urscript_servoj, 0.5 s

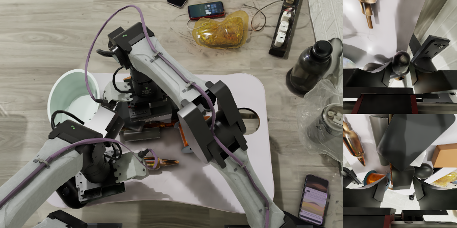R joints 39 142 129 -88 -8 -65, 331 29 48, -23 -1 -97, 95 24 -22, 78. L joints -24 72 40 -66 3 52, 119 196 52, -15 0 -99, -96 -25 14, 53. Camera -8 -36 833, 38 5 -92, 1 -100 -5
servoj([0.6793, 2.4794, 2.2539, -1.5325, -0.1391, -1.1380]) # right
rq_move(27) # right
servoj([-0.4248, 1.2560, 0.6953, -1.1475, 0.0595, 0.8999]) # left
rq_move(99) # left

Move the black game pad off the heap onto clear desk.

servoj([0.6901, 2.4727, 2.2253, -1.4709, -0.1271, -1.1256]) # right
rq_move(144) # right
servoj([-0.4295, 1.2838, 0.6740, -1.0588, 0.0556, 0.9051]) # left
rq_move(28) # left
